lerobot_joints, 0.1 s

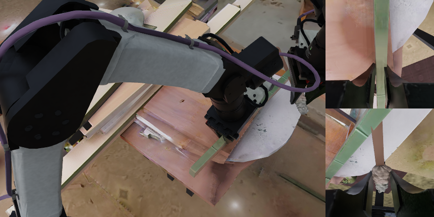R joints -2 114 84 -56 -6 -5, 350 -252 36, 6 9 -99, 5 -99 -9, 28. L joints -53 112 75 -32 -2 -14, 240 -80 19, 24 -28 -93, -64 -77 7, 14. Camera -79 5 551, 58 10 -81, 11 -99 -5
{"right_j1.pos": -2.3, "right_j2.pos": 114.4, "right_j3.pos": 84.0, "right_j4.pos": -56.3, "right_j5.pos": -5.6, "right_j6.pos": -5.0, "right_grip.pos": 32, "left_j1.pos": -53.2, "left_j2.pos": 112.3, "left_j3.pos": 75.4, "left_j4.pos": -32.0, "left_j5.pos": -1.6, "left_j6.pos": -14.3, "left_grip.pos": 16}

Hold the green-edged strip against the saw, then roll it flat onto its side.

{"right_j1.pos": -2.2, "right_j2.pos": 115.6, "right_j3.pos": 84.0, "right_j4.pos": -56.6, "right_j5.pos": -5.2, "right_j6.pos": -4.9, "right_grip.pos": 0, "left_j1.pos": -53.2, "left_j2.pos": 112.3, "left_j3.pos": 75.4, "left_j4.pos": -32.0, "left_j5.pos": -1.6, "left_j6.pos": -14.3, "left_grip.pos": 0}
